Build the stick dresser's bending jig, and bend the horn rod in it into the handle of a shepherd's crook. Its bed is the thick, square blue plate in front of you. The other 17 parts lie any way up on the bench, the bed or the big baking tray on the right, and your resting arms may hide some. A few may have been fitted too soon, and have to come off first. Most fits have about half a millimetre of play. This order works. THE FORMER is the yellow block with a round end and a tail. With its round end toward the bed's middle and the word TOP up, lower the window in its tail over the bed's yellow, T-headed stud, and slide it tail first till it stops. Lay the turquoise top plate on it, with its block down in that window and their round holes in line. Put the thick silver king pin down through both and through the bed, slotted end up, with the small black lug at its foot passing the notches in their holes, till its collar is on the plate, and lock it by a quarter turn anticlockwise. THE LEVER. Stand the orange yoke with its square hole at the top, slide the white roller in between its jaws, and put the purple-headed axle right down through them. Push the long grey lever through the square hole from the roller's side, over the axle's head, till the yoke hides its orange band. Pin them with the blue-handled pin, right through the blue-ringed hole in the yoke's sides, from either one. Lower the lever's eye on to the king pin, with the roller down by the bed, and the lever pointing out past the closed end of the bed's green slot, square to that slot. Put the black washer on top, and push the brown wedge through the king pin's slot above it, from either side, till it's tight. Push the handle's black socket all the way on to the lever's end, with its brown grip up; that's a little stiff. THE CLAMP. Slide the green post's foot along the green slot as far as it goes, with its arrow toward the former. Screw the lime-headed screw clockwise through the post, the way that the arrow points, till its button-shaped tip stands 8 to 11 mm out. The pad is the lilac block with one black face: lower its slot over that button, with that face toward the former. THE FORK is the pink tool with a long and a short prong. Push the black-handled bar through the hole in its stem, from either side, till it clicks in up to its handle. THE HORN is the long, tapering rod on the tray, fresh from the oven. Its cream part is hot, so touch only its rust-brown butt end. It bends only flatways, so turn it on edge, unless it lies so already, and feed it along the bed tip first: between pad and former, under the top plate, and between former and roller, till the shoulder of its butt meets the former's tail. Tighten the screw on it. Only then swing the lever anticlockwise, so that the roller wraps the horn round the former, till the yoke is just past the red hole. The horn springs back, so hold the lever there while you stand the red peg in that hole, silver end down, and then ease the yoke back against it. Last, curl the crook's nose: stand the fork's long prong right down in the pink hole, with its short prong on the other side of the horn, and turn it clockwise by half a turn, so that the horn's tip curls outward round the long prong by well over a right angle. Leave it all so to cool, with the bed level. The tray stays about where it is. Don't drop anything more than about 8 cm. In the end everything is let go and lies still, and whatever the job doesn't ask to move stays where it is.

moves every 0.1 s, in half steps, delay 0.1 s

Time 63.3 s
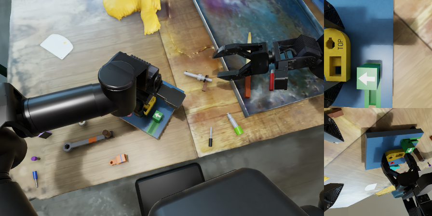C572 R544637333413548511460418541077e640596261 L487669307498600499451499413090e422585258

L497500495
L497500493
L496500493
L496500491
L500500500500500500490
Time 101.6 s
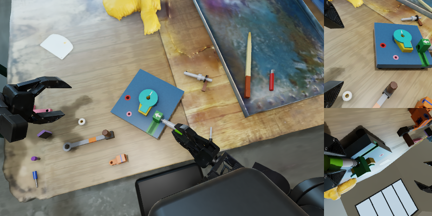C572 R512663284428514568524413543026e635626212 L426638302550579537461558428093e392568202

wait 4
R498498500
R500498498
R498498500
R498500501
R495500503
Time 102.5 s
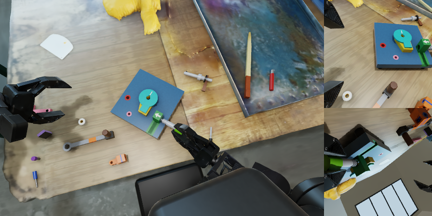C572 R511662284428514568524413543026e635626212 L426638302550579537461558428093e392568202

R495500503
R497502503
R497502503
R497502503
R497502503
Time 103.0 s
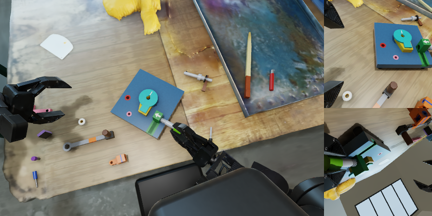C572 R510662284427513567524413544026e634627212 L426638302550579537461558428093e392568202

R497502503
R497502503
R497502503
R497502503
R495502503
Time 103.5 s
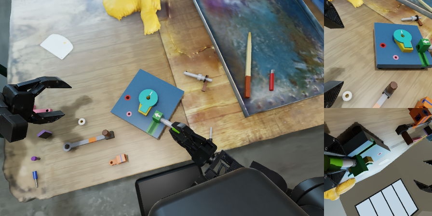C572 R509662285427514568524413544026e633628212 L426638302550579537461558428093e392568202

R495502503
R497500503
R497500503
R497500503
R497502503
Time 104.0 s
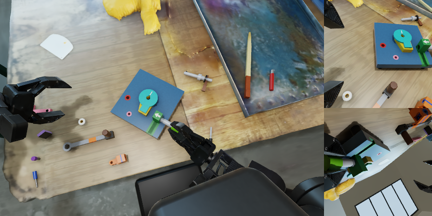C572 R508662286427514567524413544026e632629211 L426638302550579537461558428093e392568202

R497502503
R495500503
R495500503
R495500503
R497502503
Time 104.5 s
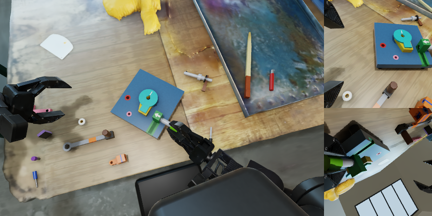C572 R507662286427514567524413544026e631631211 L426638302550579537461558428093e392568202

R497502503
R497502503
R495500503
R495500503
R497500503
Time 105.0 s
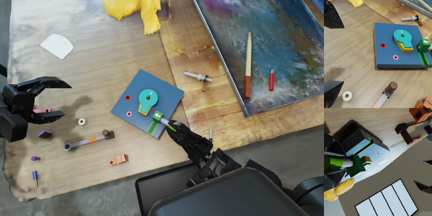C572 R506662287427514567524413544026e630632211 L426638302550579537461558428093e392568202

R497502503
R497502503
R495500503
R495500503
R497500503
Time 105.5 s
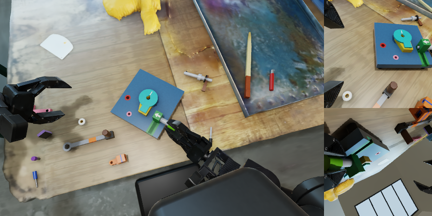C572 R505662287428514568524413544026e629633211 L426638302550579537461558428093e392568202

R500500500
hold
R502500499
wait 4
R502500499500500500522
R502500500500500500522
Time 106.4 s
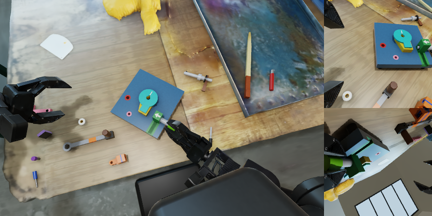C572 R505662287428514568524413543027e629633211 L426638302550579537461558428093e392568202

R500500500500500500520
R500500500500500500509
hold
hold
hold
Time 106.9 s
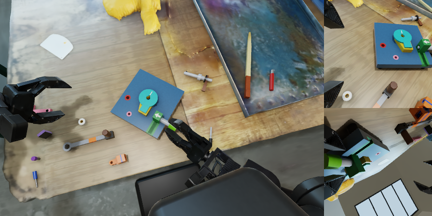C572 R506662287428514568524413543047e630632211 L426638302550579537461558428093e392568202

hold
R502500499
R503500497
R503500497
R503500497
R505498497
R504500499
hold
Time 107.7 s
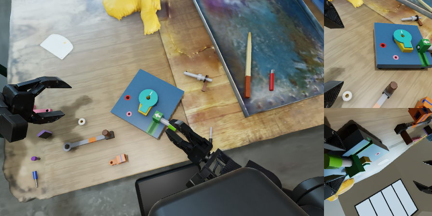C572 R506662286427514568524413543047e632630212 L426638302550579537461558428093e392568202

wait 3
R510500494e512490511
R529498482e535466537
R544500471500500500500e551446555
R539504474e540452550
R518504486e517478524
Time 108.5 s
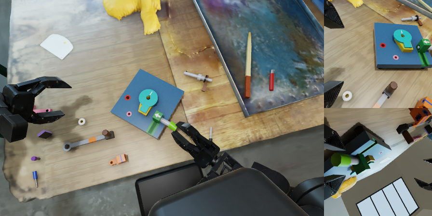C572 R514662283428513568525413543047e637625218 L426638302550579537461558428093e392568202

R503500495
hold
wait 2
R495502505502502500505
R490502508502500500505
R487506511
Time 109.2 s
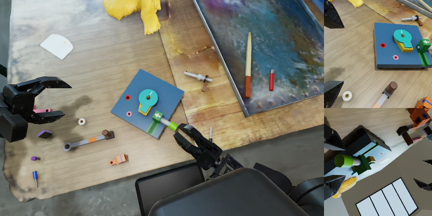C572 R513662283428513568525413542050e638623220 L426638302550579537461558428093e392568202

R487504513501500502500
R492502508
R494502507
R492502508
R492504508
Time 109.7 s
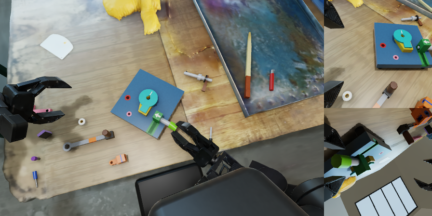C572 R511662285428512568526413542052e636626220 L426638302550579537461558428093e392568202

R492504506
R492504506
R492502506500500502500
R492502506
R495502505
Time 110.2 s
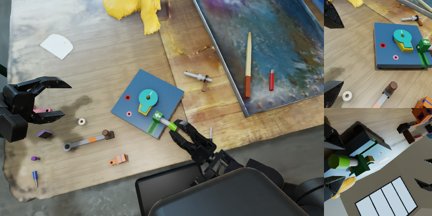C572 R510663286428511568526413542052e635628220 L426638302550579537461558428093e392568202

R495502505
R495502505502498500500
R495504505
R497504505
R497502505
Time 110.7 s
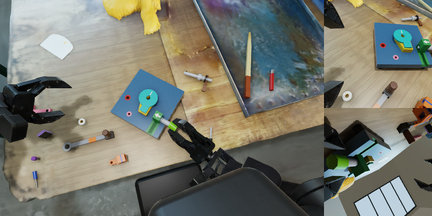C572 R509663287427510568526413541052e634629220 L426638302550579537461558428093e392568202

R498502501
R498502501
R495502503
R495502505
R495502505500500502500
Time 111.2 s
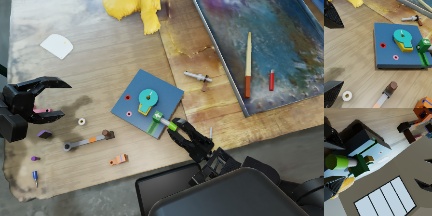C572 R508663288427510568526413541052e633630220 L426638302550579537461558428093e392568202

R495502503
R497502503
R497502503
R497502503
hold
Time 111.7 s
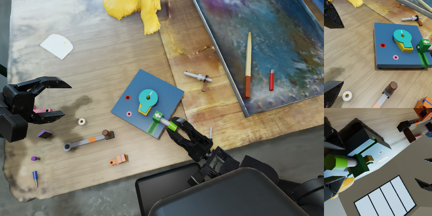C572 R507664289427510568527413541052e633631221 L426638302550579537461558428093e392568202

hold
hold
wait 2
R500500500500500500460
R500500500500500500460
R500500500500500500460
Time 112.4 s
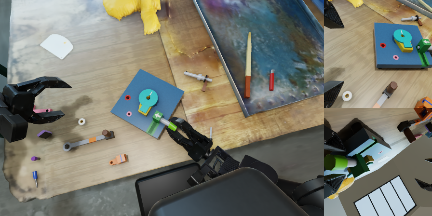C572 R507664289427510568527413542026e632631221 L426638302550579537461558428093e392568202

R500500500500500500474
R500500500500500500474
R500500500500500500474
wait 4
R500498502
R499496504
R499496504486500507490
R500498502472500516490
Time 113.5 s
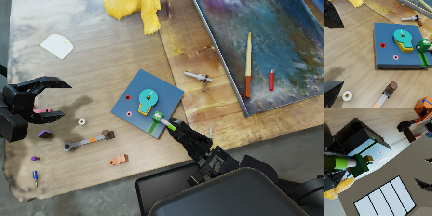C572 R507664289427511567529416546027e633631221 L426638302550579537461558428093e392568202

R501498502469500519490
R501498502469500517490
R501496502469500517490
R501496502469502517490
R501496502469502517490
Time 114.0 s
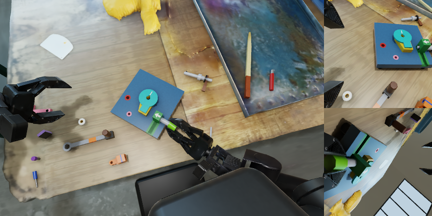C572 R506664289424519563541439568027e634629221 L426638302550579537461558428093e392568202

R500496500469500519490
R501496502471500520490
R501496502471500518490
R501496502469502517490
R500496502469502517490
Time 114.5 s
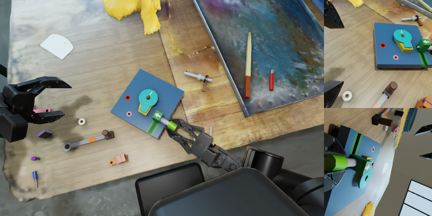C572 R506665288421524556549470582027e635628220 L426638302550579537461558428093e392568202

R500496502469500519490
R501496504469500519490
R503496505469502517490
R501496504469502517490
R501496504469502517490
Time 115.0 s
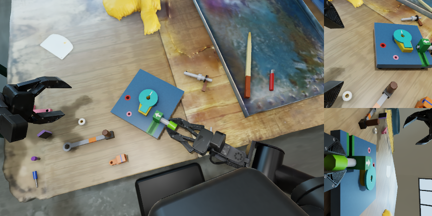C572 R505665288416526548551505586027e634628218 L426638302550579537461558428093e392568202

R501496504471502518490
R501496504471502518490
R501496504469500519490
R503496505469500519490
R503496505469502517490
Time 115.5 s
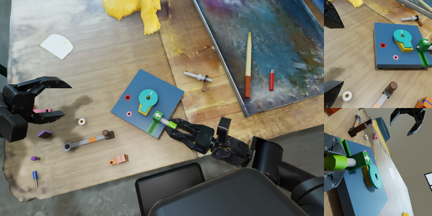C572 R505664287412524540547539579027e634629217 L426638302550579537461558428093e392568202

R501496504469502517490
R503496507469502517490
R503496507469502517490
R503496507469502517490
R503496507469500517490
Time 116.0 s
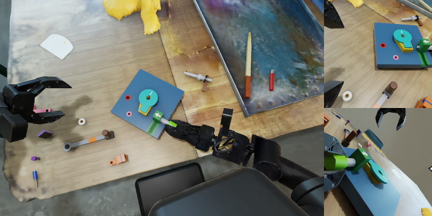C572 R504664286408521534538569562027e633630217 L426638302550579537461558428093e392568202

R503498507471500518490
R503498507471502518490
R503498507469502517490
R503498507469500517490
R503498507469500517490
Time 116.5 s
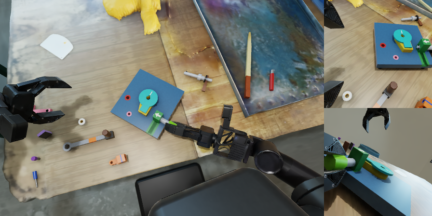C572 R504663286405514529524589538027e632631218 L426638302550579537461558428093e392568202

R503498507469502517490
R503498507469502517490
R503498507469502517490
R502498509469500517490
R502498509467500517490
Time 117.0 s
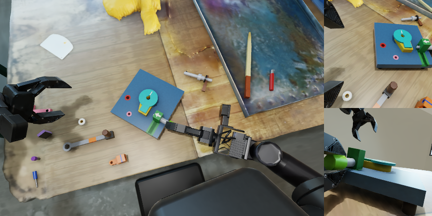C572 R504663286403506526508599509027e630633219 L426638302550579537461558428093e392568202

R502498509469502517490
R503500507469502517490
R503500507469502517490
R503500507481502510490
R500500500500500500490
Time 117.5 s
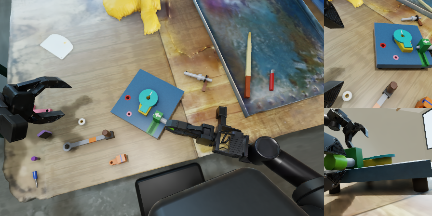C572 R504662286403500525496599485027e629635220 L426638302550579537461558428093e392568202

R500500500500500500490
R498502501
hold
R500500500
R507494496
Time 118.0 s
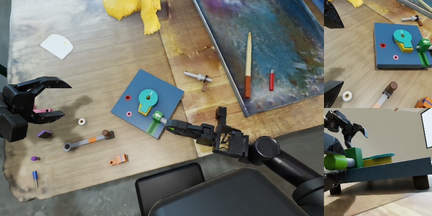C572 R504662286403500525496599485027e629634220 L426638302550579537461558428093e392568202

R512488491
R510488492
R501488494
R495488497
R493488496
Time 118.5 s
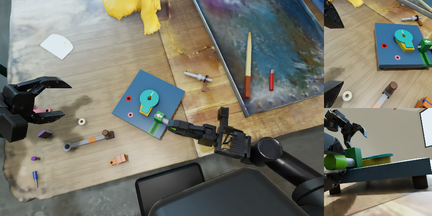C572 R505662286403501526497599485027e630633219 L426638302550579537461558428093e392568202

R495488497
R495488497
R495488497
R495488497501498502514
R495488497501498502514
R495488497501498502513
R497494495500498502506
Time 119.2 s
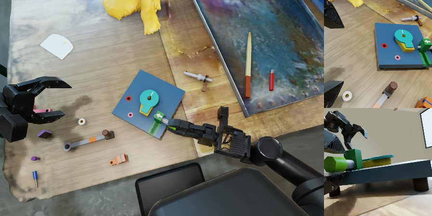C572 R505661286403500525496599485038e630633219 L426638302550579537461558428093e392568202

R497498495
R498498500
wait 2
R500502500510500494500
R501504502519500490500
R503504505521502489500
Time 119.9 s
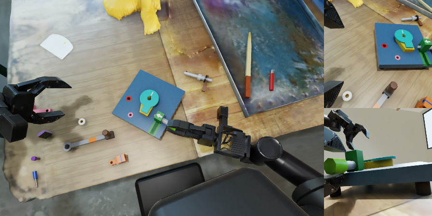C572 R504661285403501524499600492040e630633219 L426638302550579537461558428093e392568202

R503502505514502493500
R503502505521502490500
R503502505530500484500
R503500505533500481500
R503500505535502481500
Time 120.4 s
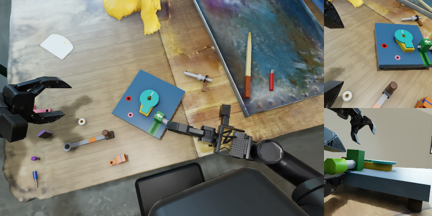C572 R505662286404508525512598514040e631632218 L426638302550579537461558428093e392568202

R503500505535502483500
R501500502533500483500
R501498502519500490460
R501496502505502497460
R500490502501500502468
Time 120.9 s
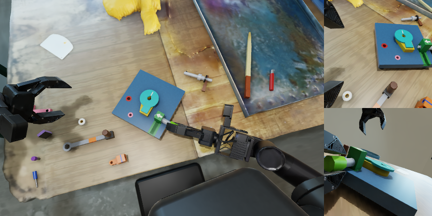C572 R505663286405514528523591534028e632631218 L426638302550579537461558428093e392568202

R498490501501500502473
R498490501501500502473
R498490501501500502474
R498490501488500509490
R498488501473500518490
R498488501466500521490
R498490501467500519490
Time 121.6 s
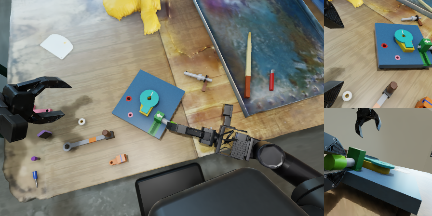C572 R505663286404510527515597518027e631632218 L426638302550579537461558428093e392568202

R498490501469500519490
R498490501468500521490
R496490501466500521490
R496490501466500521490
R496490501480500514490
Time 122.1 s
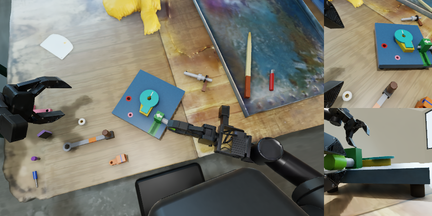C572 R505662286403502525498599487027e630633219 L426638302550579537461558428093e392568202

R496492499495500505490
R496492499
R496492499
R496492499
R496492499
R496492499
R496492499
R496492499501498502514
R496492499501498502514
R496492499501500502512
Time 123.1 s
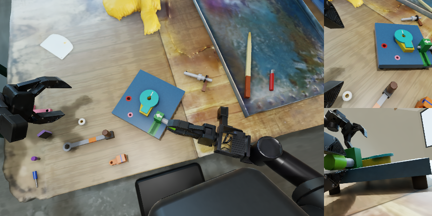C572 R505661286403500525496599486035e630634219 L426638302550579537461558428093e392568202

R496498499500500500505
hold
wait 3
R498502500512500493500
R500504500526500486500
R500500500500500500500
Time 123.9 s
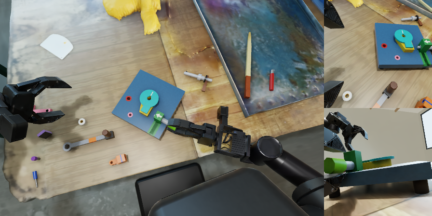C572 R505662286403502525500600493040e630634219 L426638302550579537461558428093e392568202

R500500500500500500500
R500512500510500494500
R500502502505500497500
R502500500
hold
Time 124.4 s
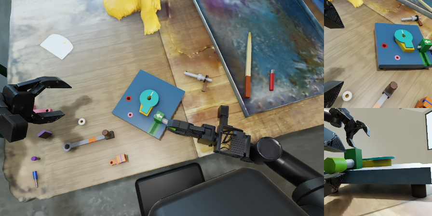C572 R505662286403502525500600493040e630633219 L426638302550579537461558428093e392568202

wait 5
R500500500514500493500
R500500502530500484500
R501498502535500481500
R500500500533500481500
R500502500533500481500
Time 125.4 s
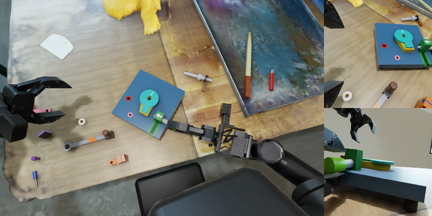C572 R505662286404509526513598516040e631632218 L426638302550579537461558428093e392568202

R500500500535500483500
R500502500535500483500
R499502498533500483500
R499502498533500481500
R499502498533500483500
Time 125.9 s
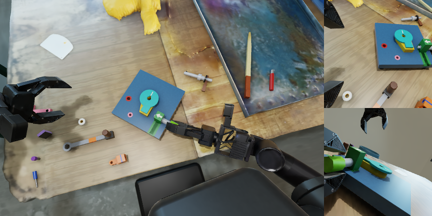C572 R505663287406516530529584545040e632631217 L426638302550579537461558428093e392568202

R499500498533500483500
R499502496533500483500
R499502496533500483500
R499504498533500481500
R499502498533500483500
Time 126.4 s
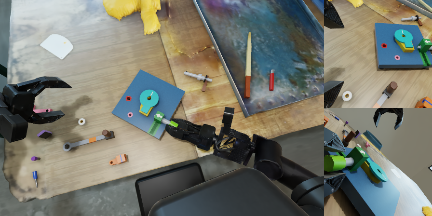C572 R505664287409522536542560568040e633630215 L426638302550579537461558428093e392568202

R499500498533500483500
R499502498533500483500
R499500498533498483500
R499502496519498490460
R497500495505500497460
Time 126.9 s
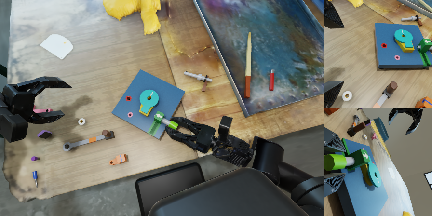C572 R506665287413524542548533581031e633629215 L426638302550579537461558428093e392568202

R499500498500500500470
R500500500500500500474
R500500500500500500474
R500500500500500500474
R498500500486500509490
R499498498472500516490
R500498502469500517490
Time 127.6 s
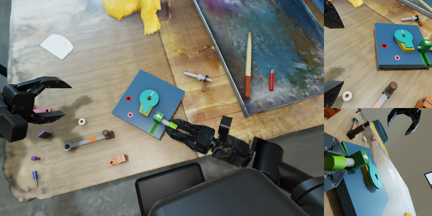C572 R505664286411523539546545577027e633629215 L426638302550579537461558428093e392568202

R501498502469500517490
R501498502467500517490
R501496504467502517490
R501496504469502517490
R501496504469500517490
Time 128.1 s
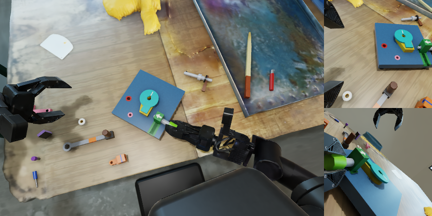C572 R505664286408519533536572559027e632630216 L426638302550579537461558428093e392568202

R501496504469500517490
R501496504469500517490
R499496504467500517490
R499496504467500517490
R500496502467500519490
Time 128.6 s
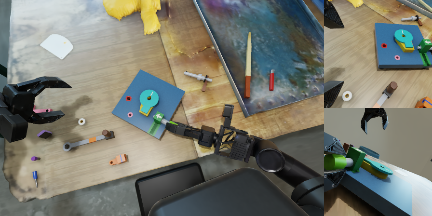C572 R505663286405513528523591534027e631632217 L426638302550579537461558428093e392568202

R500496502467500519490
R498496501467500519490
R498496501467500517490
R496498501467500519490
R496498501467500519490
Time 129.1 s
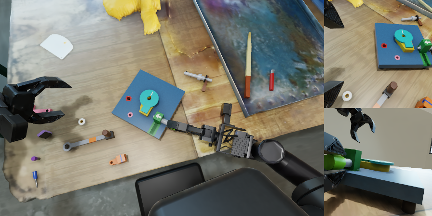C572 R505661287403506525507600506029e630633218 L426638302550579537461558428093e392568202

R496498501465500519490
R496498499463500518490
R494500499476500513490
R495502497490500506490
R495502497
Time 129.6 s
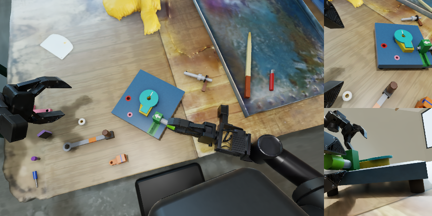C572 R505661288403500525496599486029e629634220 L426638302550579537461558428093e392568202

R495502497
R495502497
R495502497
R495502497
R495502497
R497502495498500501514
R499502494498500501514
R499502494498500501512
R502508492496500499506
